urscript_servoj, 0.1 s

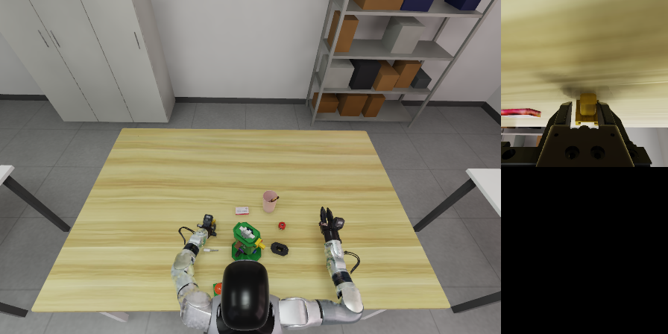R joints -10 -78 21 2 100 -21 5, 375 -322 261, 100 1 8, -4 94 34, 20. L joints -55 37 -66 50 -77 17 0, 427 170 17, 71 -15 -68, 20 98 -1, 29. Camera -130 5 1116, 65 -2 -76, 0 -100 3
servoj([-0.1731, -1.3655, 0.3643, 0.0408, 1.7517, -0.3605, 0.0892]) # right
rq_move(195) # right
servoj([-0.9617, 0.6433, -1.1572, 0.8752, -1.3377, 0.2944, -0.0033]) # left
rq_move(168) # left

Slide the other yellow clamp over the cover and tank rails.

rq_move(197) # right
servoj([-0.9732, 0.6248, -1.1650, 0.9197, -1.3264, 0.2920, -0.0126]) # left
rq_move(255) # left
